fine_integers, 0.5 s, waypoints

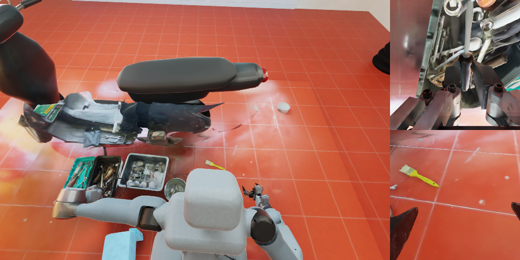R 303 -334 233, 78 22 -58, 27 -96 0, 101. L 215 746 163, 39 29 -88, -39 91 12, 14. Camera -81 41 1512, 54 4 -84, 7 -100 1
30337,-33350,23259,-26646,-3594,-13678,10140,21474,74572,16330,-4938,26270,2969,1377

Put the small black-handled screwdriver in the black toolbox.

30337,-33351,23259,-26646,-3594,-13679,10140,22541,79065,11930,-1534,27616,2657,0
